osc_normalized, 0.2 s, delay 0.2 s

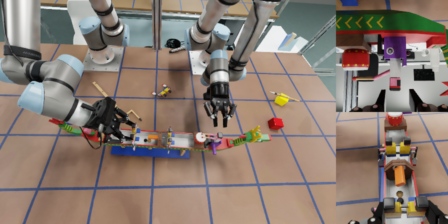R 604 -88 174, 4 71 -71, 100 -6 -1, 56. L 584 264 207, 96 -7 -27, 7 100 -1, 33. Camera 816 17 706, -50 7 -86, 2 100 6

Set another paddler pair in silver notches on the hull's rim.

[0.000, 0.000, -0.010, 0.000, 0.000, 0.000, 0.64, 0.000, 0.000, 0.000, 0.000, 0.000, 0.000, 0.24]
